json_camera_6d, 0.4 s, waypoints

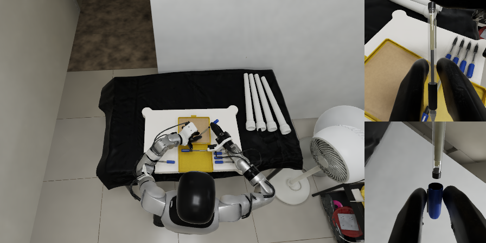R 147 17 1035, -50 -76 42, -47 -16 -87, 16. L 79 66 1055, 77 -11 63, 48 74 -46, 7. Camera 1155, 2 -48 -88
{"right": {"position": [0.147, 0.017, 1.035], "rotation": [-0.722, 0.633, 0.280, -0.475, -0.159, -0.866], "gripper": 0.016}, "left": {"position": [0.079, 0.066, 1.055], "rotation": [0.416, -0.658, -0.628, 0.481, 0.745, -0.463], "gripper": 0.007}}

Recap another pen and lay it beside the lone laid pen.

{"right": {"position": [0.140, 0.024, 1.039], "rotation": [-0.722, 0.633, 0.279, -0.475, -0.160, -0.865], "gripper": 0.000}, "left": {"position": [0.079, 0.066, 1.056], "rotation": [0.415, -0.656, -0.631, 0.473, 0.748, -0.466], "gripper": 0.000}}
